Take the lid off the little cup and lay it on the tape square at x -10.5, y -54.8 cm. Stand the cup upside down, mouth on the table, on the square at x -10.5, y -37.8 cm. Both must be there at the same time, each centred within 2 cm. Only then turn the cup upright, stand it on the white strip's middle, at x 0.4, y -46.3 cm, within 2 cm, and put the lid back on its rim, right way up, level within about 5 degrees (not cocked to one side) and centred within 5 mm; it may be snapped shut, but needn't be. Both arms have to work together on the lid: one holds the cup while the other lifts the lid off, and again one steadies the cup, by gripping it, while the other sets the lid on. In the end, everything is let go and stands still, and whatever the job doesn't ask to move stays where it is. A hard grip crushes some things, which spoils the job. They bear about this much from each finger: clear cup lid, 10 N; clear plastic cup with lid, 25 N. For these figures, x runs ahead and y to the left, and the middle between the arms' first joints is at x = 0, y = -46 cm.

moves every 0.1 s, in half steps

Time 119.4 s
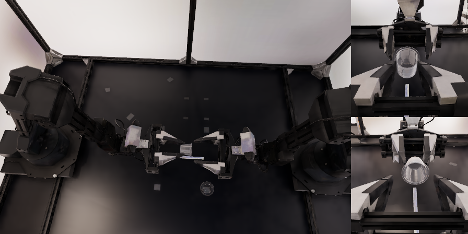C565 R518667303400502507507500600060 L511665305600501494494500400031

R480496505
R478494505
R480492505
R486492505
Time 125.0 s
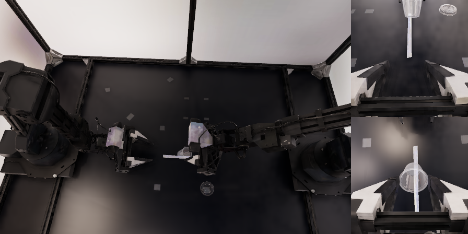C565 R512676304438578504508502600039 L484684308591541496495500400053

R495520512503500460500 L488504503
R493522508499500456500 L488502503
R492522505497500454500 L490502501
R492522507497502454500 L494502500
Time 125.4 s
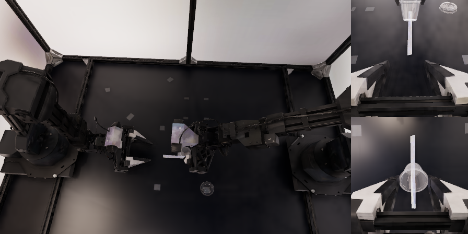C565 R511679304460591504508499600039 L483685308591542496495500400053

R494520506497502454500
R494520506495502454500
R494518506495500454500
R497520508496502462500
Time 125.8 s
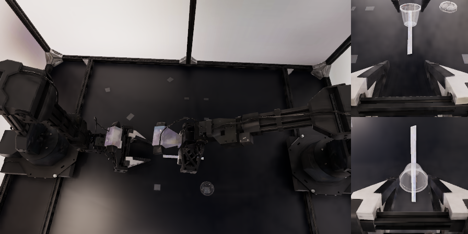C565 R511682304485599502507499600039 L483685308590542496495500400053

R497520510498502468500
R497514508499502478500
R499514508499502486500
R499514508499502490500
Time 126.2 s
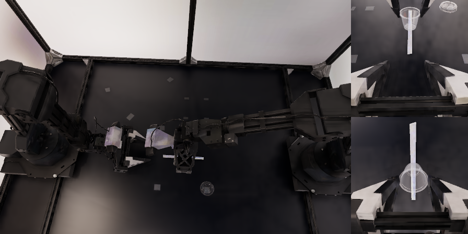C565 R511685305498600501508499600039 L483685308590543496495500400053

R497516508499502490500
R497510508500502494500
R499504508
R499504508
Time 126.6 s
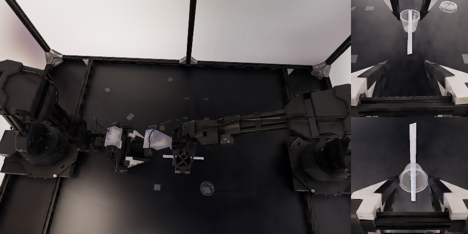C565 R510686305500600501508499600039 L483685308590543496495500400053

R499504508
R499504508
R501506508
R500506506
R500504506
R502504506
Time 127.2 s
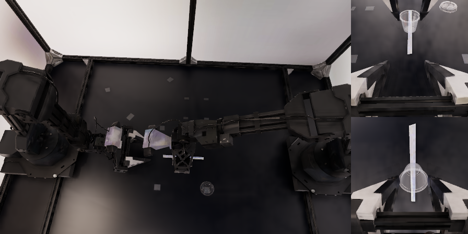C565 R510686305501600501508499600039 L483685308590543496495501400053

R500502506
R502504506
R502504506
R502504504
R502504504
R502504504
R502504504
R502504504
R502504504
R502504504
R502504504
R502504504500500498521
R502504504500500498521
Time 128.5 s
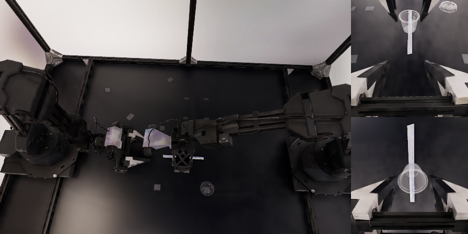C565 R511687306501600501509499600052 L483685308590543496495501400053

R502500502500500500514
R500492494
R497492492
R498492494
R498492494
R498476496500500506500
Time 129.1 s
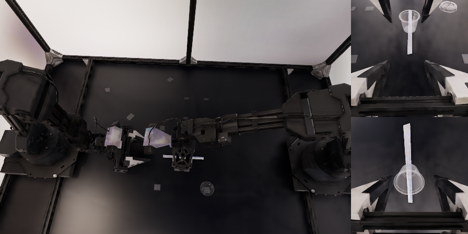C565 R511687306502600501509499600059 L483685308590543496495501400053

R498462496501500510500
R501456490501498512500
R505460486501498514500
R516472471501494518500
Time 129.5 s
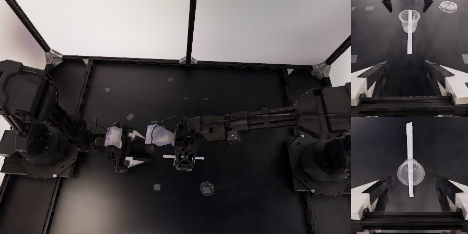C565 R511681305494600501508499600059 L483685308590543496495501400053

R527482456501490522500
R538490439500486526500 L514502499
R546496431500482528500 L526504498
R538500441499486522500 L530504496
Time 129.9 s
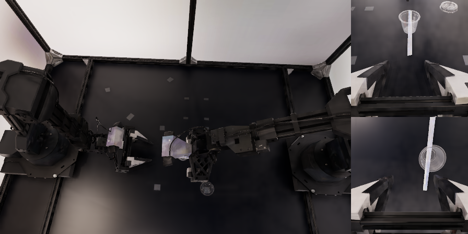C565 R517679296479598500500500600059 L484685308590543496495501400053

R540510441499484522500 L534506496
R544518441499484522500 L536504498
R542520441498484524500 L536506496
R542528439496484524500 L536504494
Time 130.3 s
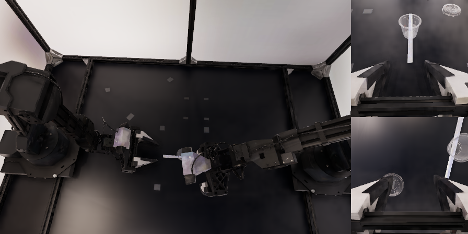C565 R524681286465594497489499599059 L489686308590543496496500400053

R540534443495486522500 L536504494
R539534449497486518500 L532504492
R529530460497490514500 L528502492
R519518479499494508500 L531502490
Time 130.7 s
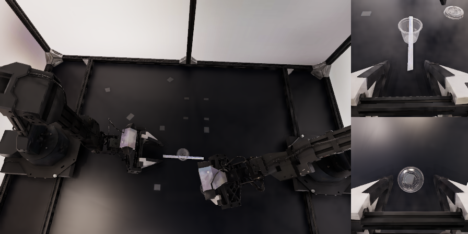C565 R529685278455589492481499598059 L493687308590543497496500400053

R510512493 L536502492
R506510500 L535502490500504500500
R506510500 L525500490
R506508500 L522500493
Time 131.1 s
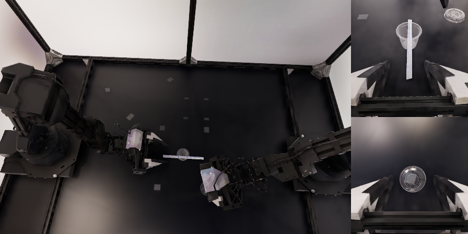C565 R530685277454588492480499598059 L497688307590544496495500400053

R504508500 L524500494
R504508500 L526500494
R504508500 L526500494
R504506500 L526500494
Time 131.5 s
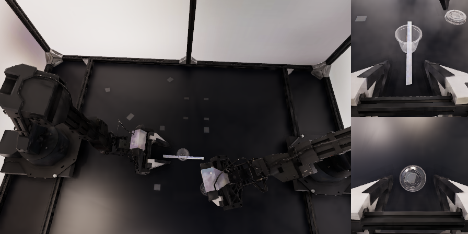C565 R530686277454588492481499598059 L500688307590544496495500400053

R502506500 L522498495
R502506498 L516498495
L512498495
L510496495
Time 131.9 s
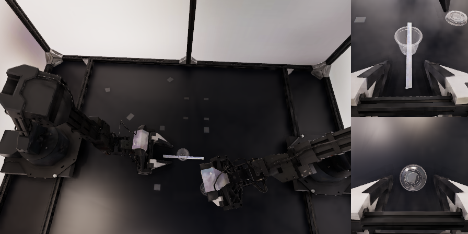C565 R530686277454589492481499598059 L501689307590544496495500400053

L510496495
L508496495
L506496496
hold
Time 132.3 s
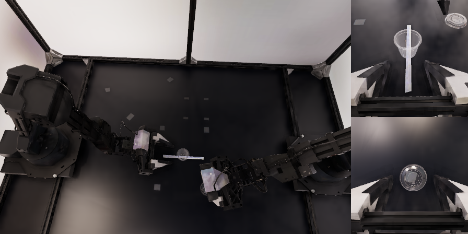C565 R530687277455589492481499598059 L502688306590543496495500400053

hold
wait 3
R500502500 L510506499
R500506500 L522510497
R502508500 L518512497
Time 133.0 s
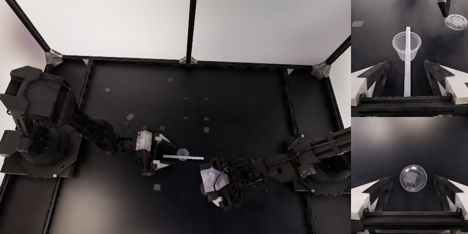C565 R530687277454589492481499598059 L505689306590543495495500400053

R504512502 L518508497
R504514502 L518506499
R502514502 L518504499
R502510502 L512504499
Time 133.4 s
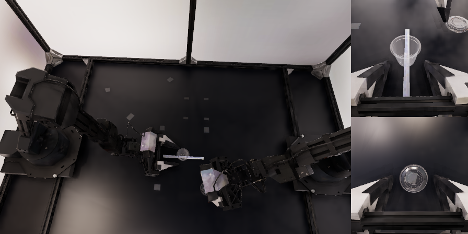C565 R530689277454589492481499598059 L508690305590543495495500400053

R502510502 L512502501500502498495
R504514502 L514502501500502500495
R502516502 L516502503500500500494
R504516502 L514502503
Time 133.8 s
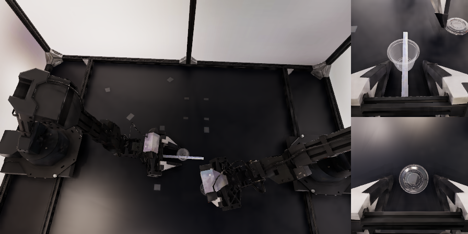C565 R530691277454589492481499598059 L510690305590543494493501400047

R504510502 L508502505
R502506502 L504500506
R502502502 L500502506
L502500506
L502500506
L500500504
hold
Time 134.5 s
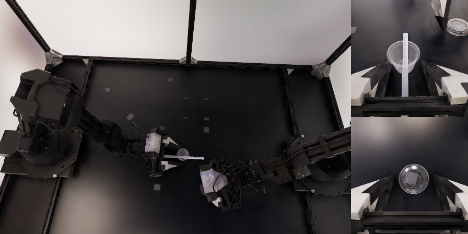C565 R530692277454589492481499598059 L511690305590543494493501400046

L500500504
hold
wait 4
R500500502500500500495 L500500500500500500495
R500500500500500500495 L500500500500500500495
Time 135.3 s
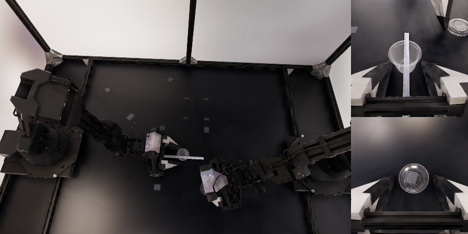C565 R531692277455589492481499598057 L511691305590543495494501400043

R500500500500500500493 L500500500500500500493
R498500500500500500494 L500500500500500500494
L500500500500500500495
hold
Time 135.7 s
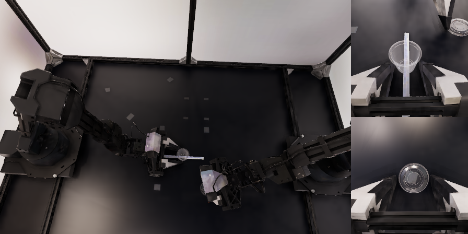C565 R531692277455589492481499598050 L511691305590543495494501400036

hold
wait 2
R500500500500500500495 L500500500500500500495
R500500500500500500495 L500500500500500500495
R500498498500500500493 L500500500500500500493
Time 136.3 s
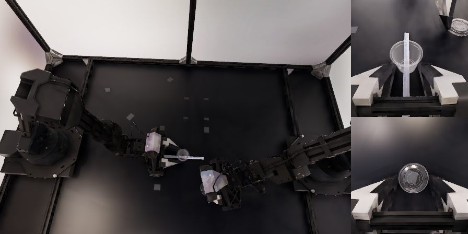C565 R531692277455589492481499598045 L511691305590543495494501400032

R500500500 L500500500500500500493
L500500500500500500495
L502498500500500500495
L500500500500500500507
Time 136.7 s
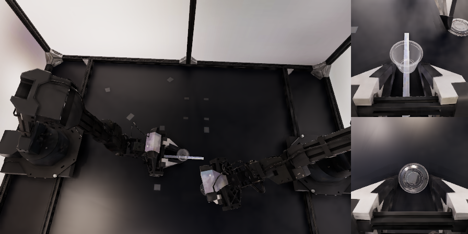C565 R531692277455589492481499598045 L511691305590543495494501400032

R498472500500500500507
R498446502
R487424509498504502500
R477420518498506504500
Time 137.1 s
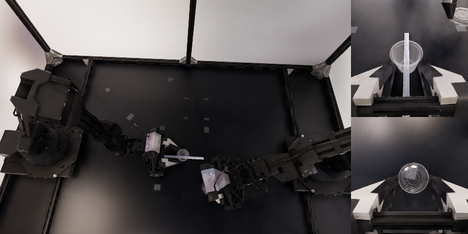C565 R531685277457590492481499598045 L511691305590543495494501400032

R464432536498512506500
R455444551498516506500
R446460564498520504500
R440470570498522504500
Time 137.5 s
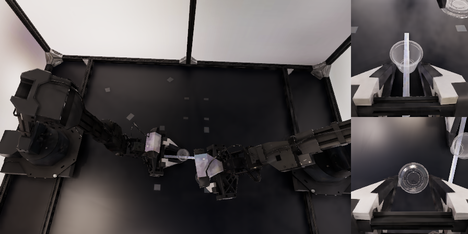C565 R525677286456589496490500600045 L511690305590543495494501400032

R457482551500514504500
R459494551500514502500
R455498551500514502500
R459500549500512502500
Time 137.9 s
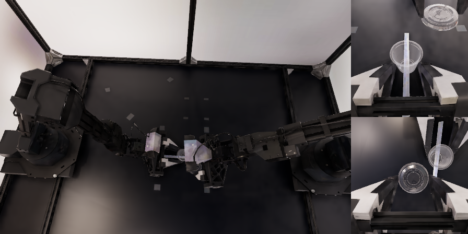C565 R518677294456590500498500600045 L511690305590543495494501400032

R463500546500512504500
R466500538500510504500
R468500536500508504500
R470498534500508504500
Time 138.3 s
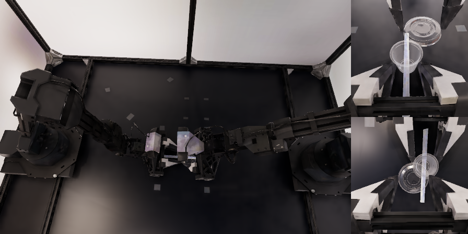C565 R514679300456590502503499600045 L511690305590543495494501400032

R476496528500506504500
R479496521500506504500
R481500519
R481500519500504504500
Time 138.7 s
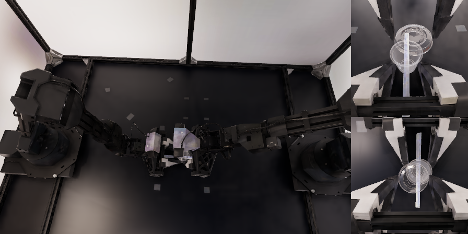C565 R512680302456590503505499600045 L511690305590543495494501400032

R481500521500504504500
R479498519498506506500
R483496517500504504500
R487492513
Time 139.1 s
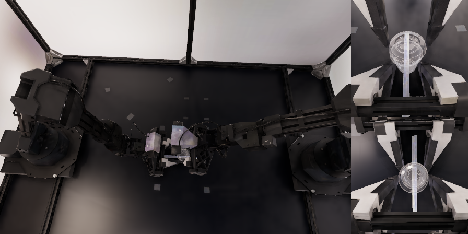C565 R511681304456590504507499600045 L511690305590543495494501400032

R489492511
R491490509
R493492508
R491490509
R492492507
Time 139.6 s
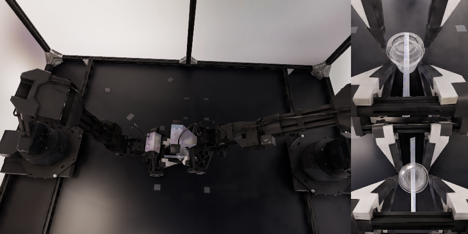C565 R510681305455589504507499600045 L511690305590543495494501400032

R494494502
hold
R498496500
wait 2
R504502498
R508506495498500502500
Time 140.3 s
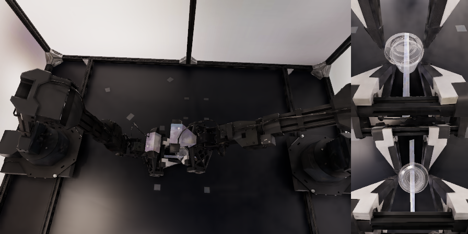C565 R509680305454589504508499600045 L511690305590543495494501400032

R510510497
R516514495
R514516497
R510518497
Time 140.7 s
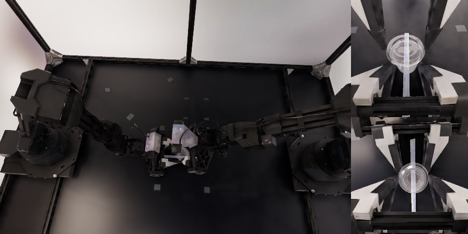C565 R510681305453588504508500600045 L511690305590543495494501400032

R510516497
R512520497
R512522499
R512522497
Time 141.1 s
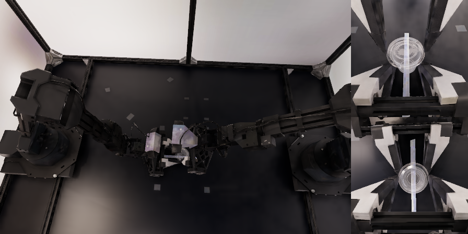C565 R510682305452588504508500600045 L511690305590543495494501400032

R514518497
R514516497
R514516497
R514516499
R512516499
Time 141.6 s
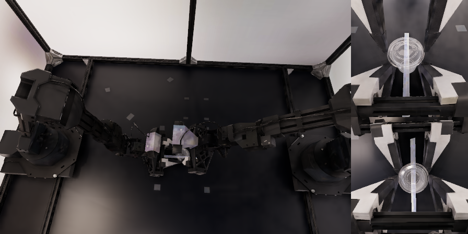C565 R510683305453588504508500600045 L511691305590543495494501400032

R510512499
R506508498
R506506500
R504504498
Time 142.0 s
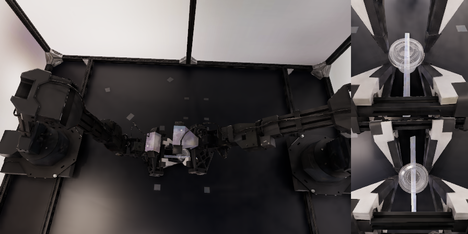C565 R510684305453588504508500600045 L511690305590543495494501400032

R506506498
R504504500
R504504500
R504504500
hold
R502504500492514501500
R502504500486528501500
R502506500480538499500
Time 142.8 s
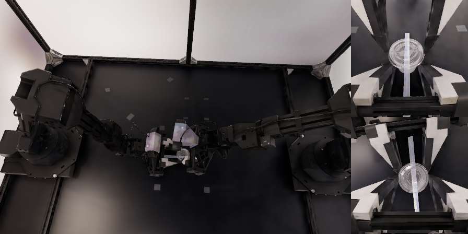C565 R510684305453588504518506598045 L511690305590543495494501400032

R502508500480538499500
R502508498484528499500
R502506498490518501500
R500504498500498500500
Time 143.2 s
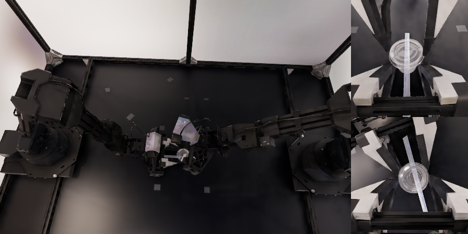C565 R511684305453588504532513594045 L511690305590543495494501400032

R500504498508482499500
R500504498516470499500
R500504498518466499500
R500504498520462499500
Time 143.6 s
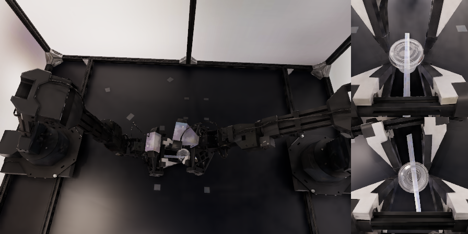C565 R511685305454589504516504599044 L511690305590543495494501400032

R498502498522460499500
R498502498522460499500
R498500500520462499500
R496498498508482501500
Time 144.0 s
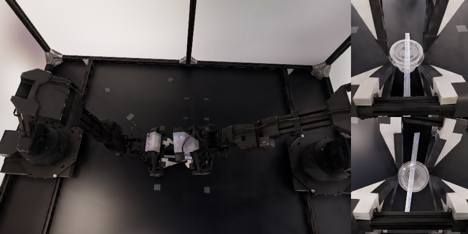C565 R512686305454589504492492599044 L511691305590543495494501400032

R494496498498504502500
R494494498488524503500
R492492499482534503500
R492492499488522503500
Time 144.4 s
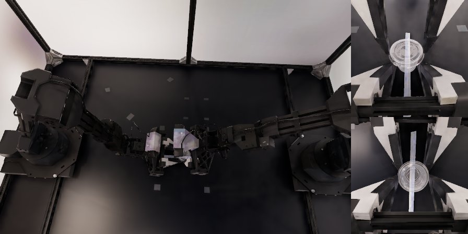C565 R512686305455589504505498600044 L511691305590543495494501400031

R492492499494510502500
R490490499
R488490499
R490492499
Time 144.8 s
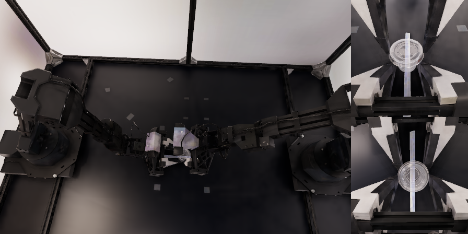C565 R512686305455589504507499600044 L511691305590543495494501400031

R490490499
R490492499
R490492499
R492492499
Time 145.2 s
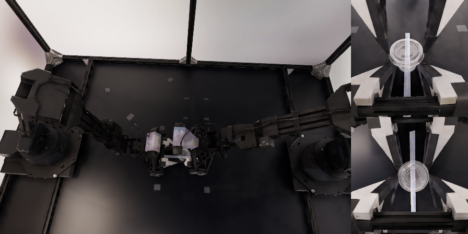C565 R512686305455589504508500600044 L511691305590543495494501400031

R492494499
R492494499
R492494501
R494494500
R494494500
R494494500
R496494500
R496494500
hold
hold
R498496500
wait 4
R500498500500500500516
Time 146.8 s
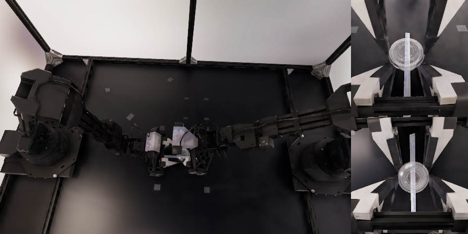C565 R511685305454589504508500600047 L511691305590543495494501400031

R500498500500500502516
R504502500500500500510
R508504499
R510506499
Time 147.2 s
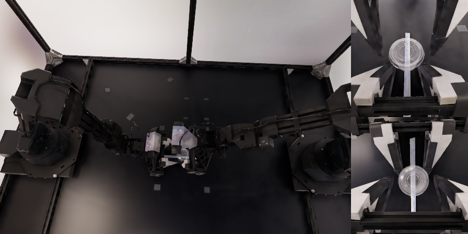C565 R510684305453588504508500600059 L511691305590543495494501400031

R510506499
R508506499
R514488499 L500500500500500500529
R516466499 L500500500500500500529
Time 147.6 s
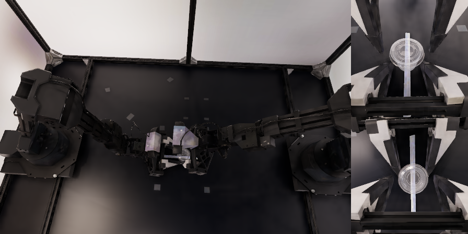C565 R511683305453588504508500600059 L511691305590543495494501400048

R532450498 L500500500500500500519
R548444497
R560446496 L486496501
R564452496 L474494502
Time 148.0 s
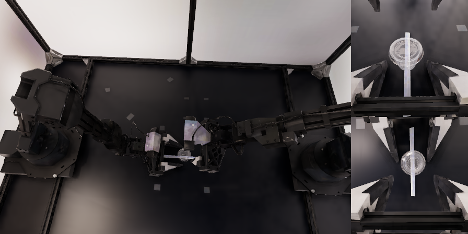C565 R519673304453588504508500600059 L510691305590543495494501400059

R560460496 L468492502
R542478497 L478490501
R522494499 L476482502
R508504499 L472476502
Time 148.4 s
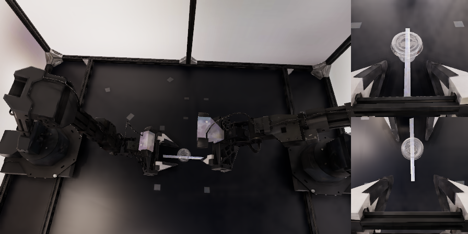C565 R525668304453588504508500600059 L506689306590543495494501400059

R504508500 L472476502
R502508500 L478478501
R502508500 L482478501
R502508500 L484482501
